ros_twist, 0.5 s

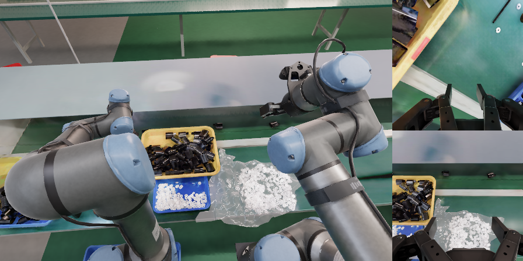R 372 -304 413, 49 2 -87, 3 -100 -1, 87. L 482 324 104, -13 26 -96, -64 71 28, 43. Camera -89 -11 908, 64 -3 -77, -6 -100 -1

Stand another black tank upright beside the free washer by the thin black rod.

right_twist: {linear: {x: 0.000, y: 0.000, z: 0.000}, angular: {x: 0.00, y: 0.00, z: 0.00}}
right_gripper: {position: 0.088}
left_twist: {linear: {x: 0.141, y: -0.322, z: -0.035}, angular: {x: -0.03, y: -0.81, z: 0.20}}
left_gripper: {position: 0.043}
